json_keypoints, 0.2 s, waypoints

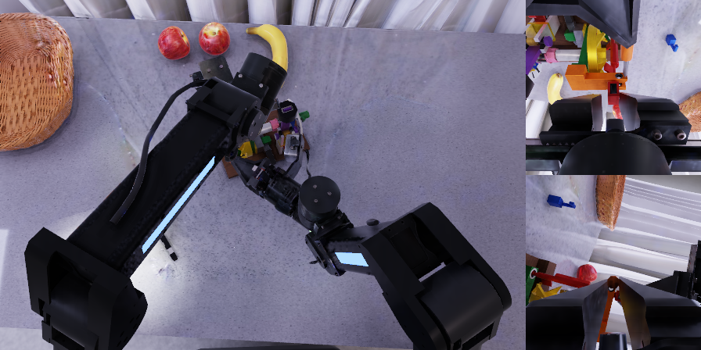R 408 39 144, 64 76 -12, -8 22 97, 11. L 479 54 167, 47 20 -86, -34 94 3, 14. Camera 156 -5 766, 34 -1 -94, -3 -100 0
{"right": {"points": [331.3, -52.8, 157.9, 409.2, 35.2, 128.8, 406.6, 41.9, 159.0]}, "left": {"points": [421.8, 30.0, 270.3, 472.9, 69.7, 167.9, 484.5, 37.6, 166.9]}}

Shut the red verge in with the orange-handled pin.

{"right": {"points": [328.3, -55.0, 159.3, 409.2, 30.5, 134.1, 408.0, 35.0, 153.6]}, "left": {"points": [421.7, 29.9, 270.5, 475.1, 62.9, 167.7, 481.8, 44.1, 167.1]}}
